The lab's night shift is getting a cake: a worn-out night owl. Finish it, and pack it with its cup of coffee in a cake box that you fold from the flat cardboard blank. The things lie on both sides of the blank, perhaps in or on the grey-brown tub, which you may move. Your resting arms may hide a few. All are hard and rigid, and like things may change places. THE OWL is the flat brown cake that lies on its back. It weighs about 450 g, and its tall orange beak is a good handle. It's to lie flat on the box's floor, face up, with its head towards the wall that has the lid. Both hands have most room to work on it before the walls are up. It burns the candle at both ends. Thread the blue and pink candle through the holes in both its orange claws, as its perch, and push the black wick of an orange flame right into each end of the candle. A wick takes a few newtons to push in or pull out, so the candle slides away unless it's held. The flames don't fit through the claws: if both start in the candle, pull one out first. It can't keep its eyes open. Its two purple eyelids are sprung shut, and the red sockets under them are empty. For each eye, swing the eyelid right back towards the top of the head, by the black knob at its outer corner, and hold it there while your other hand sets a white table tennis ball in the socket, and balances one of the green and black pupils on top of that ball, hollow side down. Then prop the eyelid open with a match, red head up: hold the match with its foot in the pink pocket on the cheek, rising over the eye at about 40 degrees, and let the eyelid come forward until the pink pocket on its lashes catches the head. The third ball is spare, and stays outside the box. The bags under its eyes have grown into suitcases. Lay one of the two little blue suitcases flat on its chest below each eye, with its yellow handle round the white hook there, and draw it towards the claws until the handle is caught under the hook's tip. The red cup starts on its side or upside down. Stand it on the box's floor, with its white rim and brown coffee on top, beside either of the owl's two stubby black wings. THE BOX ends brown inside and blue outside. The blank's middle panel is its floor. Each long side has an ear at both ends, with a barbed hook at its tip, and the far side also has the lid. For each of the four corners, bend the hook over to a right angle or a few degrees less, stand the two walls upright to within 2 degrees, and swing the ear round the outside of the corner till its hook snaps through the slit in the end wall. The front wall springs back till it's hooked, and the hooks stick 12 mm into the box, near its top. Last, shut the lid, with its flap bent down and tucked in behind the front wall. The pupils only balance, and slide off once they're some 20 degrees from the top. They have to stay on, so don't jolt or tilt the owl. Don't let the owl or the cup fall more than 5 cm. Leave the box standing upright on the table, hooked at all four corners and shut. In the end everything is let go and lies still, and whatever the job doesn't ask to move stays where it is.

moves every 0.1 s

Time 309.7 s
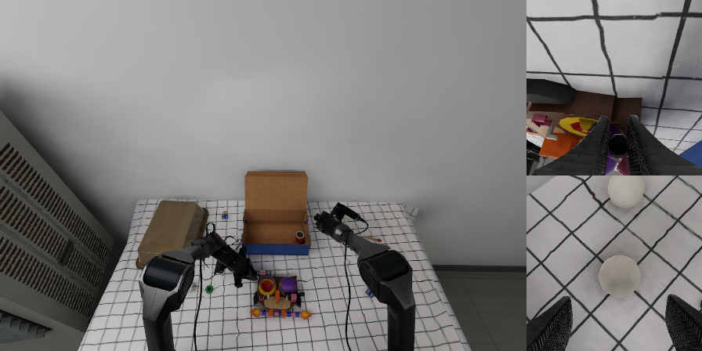C547 R581720382539581544574500433065 L498726334560579485505515599013

L501499501
L501499501
L500499501
L500499501
L501499501
L501498501
L501499501
L501499501
L501498501
L501499501
L501499501
L501498501
L501499501
L500499501
L500498501
L501499501
L501499501
L501499501
L501498501
L500499501
L501499501
hold
R505507505
R509512509 L500499501
R512515511
R513517511499502499500
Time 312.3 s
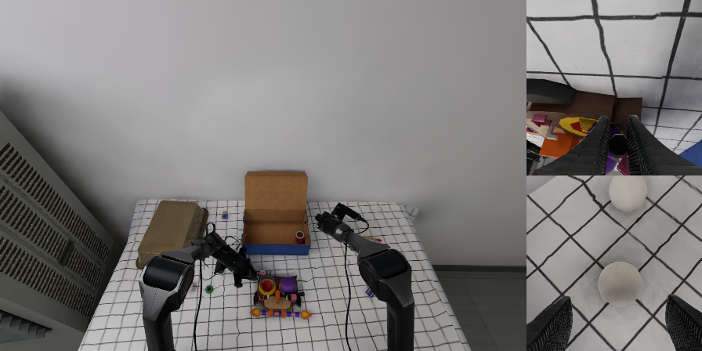C547 R583722384539581544575500434065 L498726334560579485505514599013

R510515510
R507512509
R505509507
R505508507
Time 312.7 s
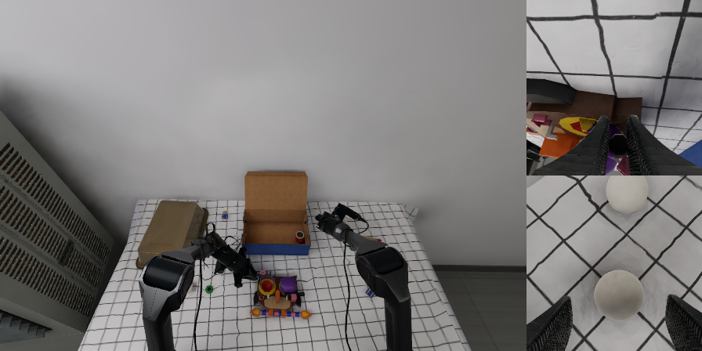C547 R585726386540581543574499433065 L498726334560579485505514599013

R506508507
R506509507
R507510507
R506508506
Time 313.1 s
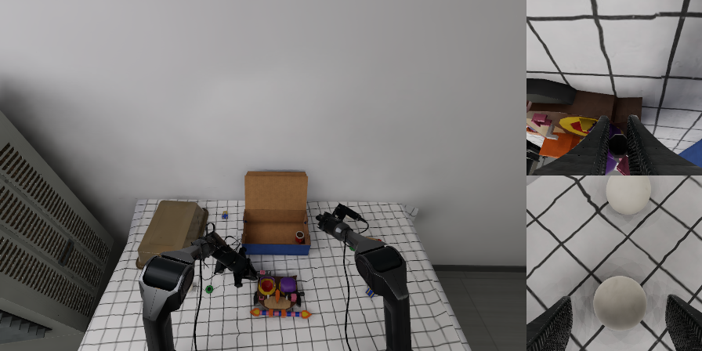C547 R586728387540581543574500433065 L498726334560579485505514599013

R504506505
R503504504
R503503503
R503503503
R503503503
R503503503
R503503503
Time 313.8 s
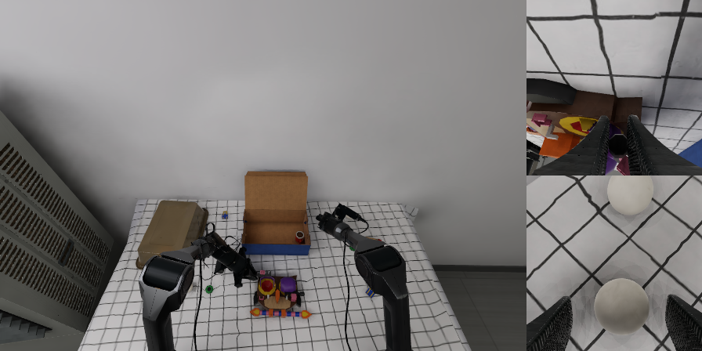C547 R586728388539581544574500433065 L498726334560579485505514599013

R503503503
R503502502
R502501501
hold
